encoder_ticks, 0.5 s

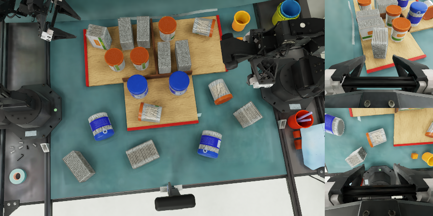R joints -1 -31 32 0 86 0, 6 -258 229, 1 7 -100, 100 -2 0, 66. L joints 88 10 36 -60 76 137, 273 283 111, -22 -83 -51, -97 26 -1, 66. Camera -236 12 930, 21 -1 -98, -10 -99 -1
2031,1694,2407,2045,3026,2046,66,3052,2158,2463,1368,2916,3602,66

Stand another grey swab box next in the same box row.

2031,1694,2407,2045,3026,2046,67,3002,2190,2466,1342,2889,3620,67
